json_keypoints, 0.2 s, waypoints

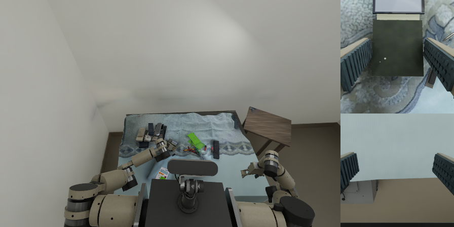R 290 -447 118, 0 -1 -100, 2 -100 1, 76. L 529 76 36, 40 -24 -88, -49 -87 1, 56. Camera -123 67 1183, 66 2 -75, 5 -100 2
{"right": {"points": [289.8, -446.0, 237.5, 289.6, -398.9, 117.2, 291.1, -494.5, 117.8]}, "left": {"points": [481.1, 104.3, 142.6, 510.8, 43.0, 36.8, 548.1, 109.0, 36.2]}}

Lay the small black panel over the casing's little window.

{"left": {"points": [488.9, 112.3, 137.4, 520.0, 53.1, 31.4, 556.0, 115.7, 31.6]}}
